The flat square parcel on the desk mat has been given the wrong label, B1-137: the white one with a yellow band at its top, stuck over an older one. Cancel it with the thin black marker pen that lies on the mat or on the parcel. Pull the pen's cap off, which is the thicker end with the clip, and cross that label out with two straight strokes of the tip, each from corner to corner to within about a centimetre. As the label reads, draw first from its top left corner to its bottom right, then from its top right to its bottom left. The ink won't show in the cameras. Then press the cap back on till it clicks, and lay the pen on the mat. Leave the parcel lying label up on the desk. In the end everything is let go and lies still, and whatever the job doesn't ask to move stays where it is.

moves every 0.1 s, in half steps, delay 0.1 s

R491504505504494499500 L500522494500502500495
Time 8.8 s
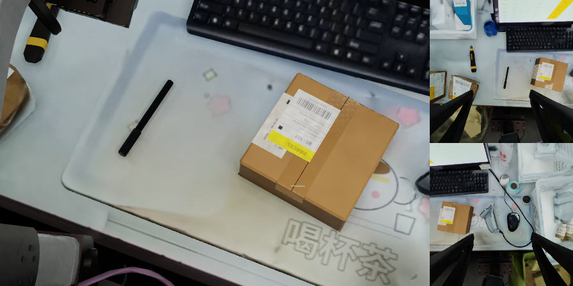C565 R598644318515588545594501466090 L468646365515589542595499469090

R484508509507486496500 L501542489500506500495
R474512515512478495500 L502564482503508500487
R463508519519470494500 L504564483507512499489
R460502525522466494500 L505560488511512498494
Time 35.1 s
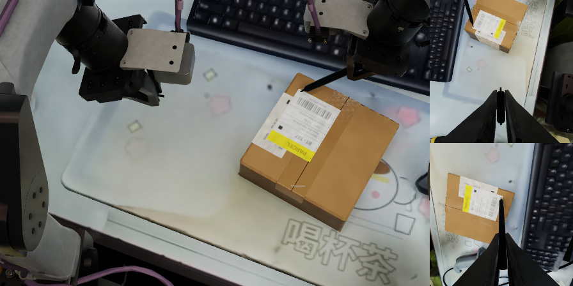C565 R546688365476597497523508597009 L481682351546588492485498401012

R500500500500500500492
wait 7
R503484500504500499492
R503464500510500499492
R491452484513500499492
R479438468517500501492
R463440447515500502492
R447446440515498502492
R449462452514498504492
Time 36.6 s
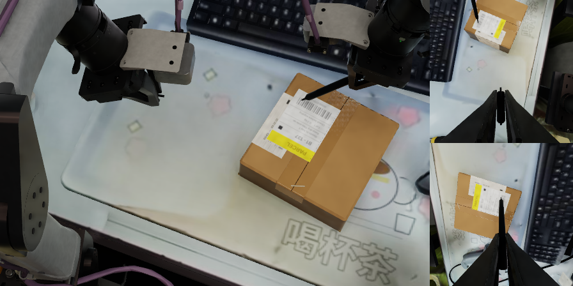C565 R543683357478598499523506597009 L481682351546588492485498401012

R453474456512500505492
R460478464512502505492
R464476465512502505492
R466472474512502505492
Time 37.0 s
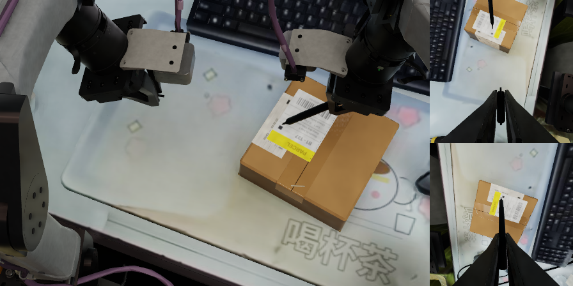C565 R537683348479598499522506597009 L481681351546588492485498401012

R472472487512500505492
R485488498510502505492
R493500504510502505492
R496504504510502505492
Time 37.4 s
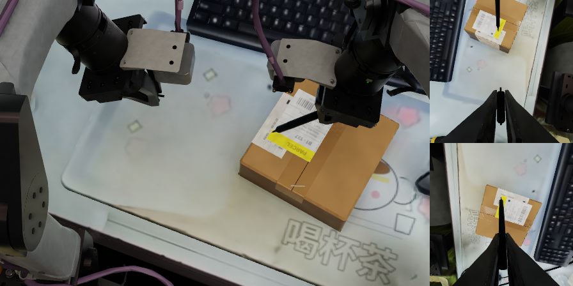C565 R534682346479598500521505598009 L481681351546588492485498401012

R493496507510500505492
R492490509511500506492
R492490509511500506492
R493496507511500506492
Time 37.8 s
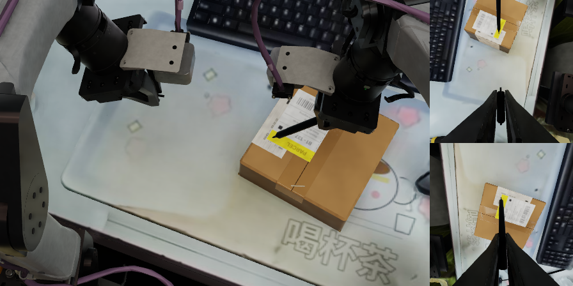C565 R534685345479598500522505597009 L481681351546588492485498401012

R493500504510500505492
R491494505511500506492
R491486508511500506492
R492482509511500506492
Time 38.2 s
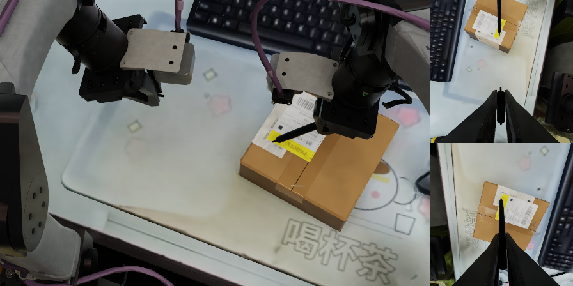C565 R534688345479598500522505597009 L481681351546588492485498401012

R492482509511500506492
R492482509511500506492
R491482508510500505492
R491482508508500506492
R493482507508500506492
R493482507508500506492
R493482507508500506492
R490482506508500506492
R490482506508500506492
R490482506508500506492
R493482507508500506492
R493482507508500506492
R493482507508500506492
R493482507508500506492
R491482505508500506492
R493484504507500505492
